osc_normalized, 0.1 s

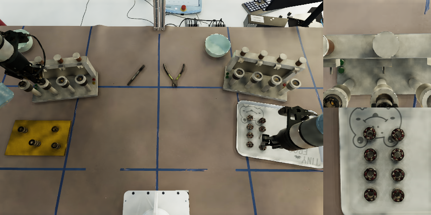R 292 -440 108, 0 0 -100, -19 -98 0, 39. L 555 491 157, 0 0 -100, 11 -99 0, 25. Camera 186 -21 802, 35 0 -93, 0 -100 0

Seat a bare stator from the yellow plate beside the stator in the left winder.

[0.000, 0.000, 0.000, 0.000, 0.000, 0.000, 0.11, 0.001, -0.003, -0.014, 0.000, 0.000, 0.000, 1.00]
